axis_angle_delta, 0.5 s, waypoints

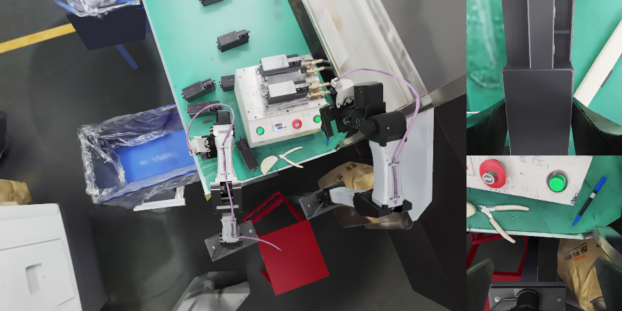R 270 -269 312, 48 0 -88, 3 -100 2, 87. L 390 136 55, 5 41 -91, 99 -12 0, 50. Camera 172 147 1117, 15 -6 -99, -39 -92 0

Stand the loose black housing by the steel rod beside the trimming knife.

right position: -0.2 0.9 -0.4; rotation: -0.18 -0.96 -0.20 0.5; gripper: 7.5
left position: 0.3 0.4 1.2; rotation: -0.28 -0.87 0.40 1.2; gripper: 6.5
